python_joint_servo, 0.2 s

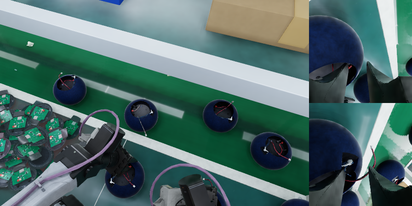R joints 43 59 38 -42 14 -66, 214 -131 99, 48 12 -87, 84 23 49, 36. L joints -16 57 39 -45 1 -84, 213 130 100, 42 -14 -90, 83 -34 44, 30. Camera 60 -17 809, 48 19 -85, 37 -93 0
right.servo_j([0.750, 1.038, 0.660, -0.733, 0.247, -1.148])
right.gripper.move(0.036)
left.servo_j([-0.278, 1.002, 0.675, -0.790, 0.022, -1.465])
left.gripper.move(0.030)

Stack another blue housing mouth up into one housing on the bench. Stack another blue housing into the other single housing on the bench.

right.servo_j([0.763, 1.013, 0.734, -0.836, 0.249, -1.144])
right.gripper.move(0.040)
left.servo_j([-0.277, 1.000, 0.721, -0.833, 0.022, -1.464])
left.gripper.move(0.038)
